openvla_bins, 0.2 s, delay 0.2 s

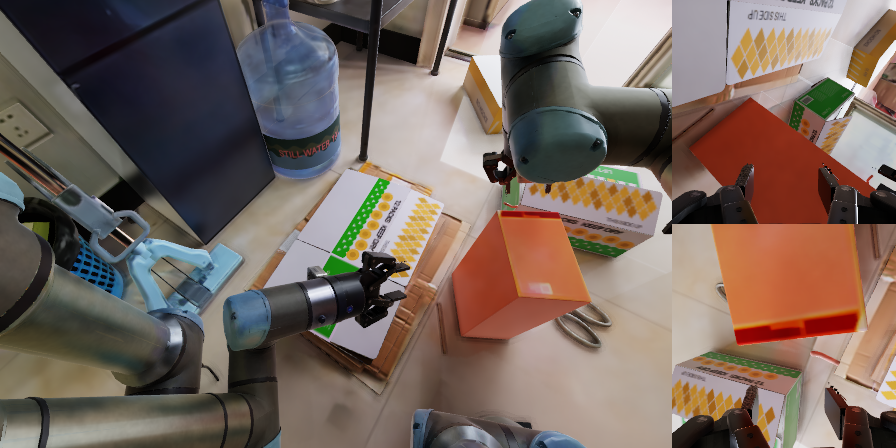R 358 -71 562, 44 46 77, -87 2 49, 57. L 126 109 578, 84 -9 54, 8 -96 -28, 56. Camera 761, -4 -53 -85

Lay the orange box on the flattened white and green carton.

124 136 144 110 146 124 163 153 148 119 157 135 139 163
